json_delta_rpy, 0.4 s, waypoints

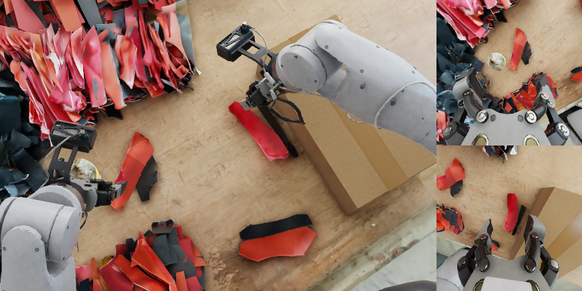R 549 -131 147, 20 28 -94, 44 -88 -17, 70. L 487 219 182, 41 -22 -88, -51 -86 -2, 111. Camera 233 65 1119, 24 -9 -97, -34 -94 0

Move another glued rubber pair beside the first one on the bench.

{"right": {"position": {"x": -41.1, "y": -112.7, "z": 20.0}, "rotation": {"roll": 13.2, "pitch": 1.8, "yaw": -1.7}, "grip": 0.83}, "left": {"position": {"x": 23.0, "y": -82.9, "z": -40.0}, "rotation": {"roll": 11.0, "pitch": 18.9, "yaw": -10.6}, "grip": 0.85}}
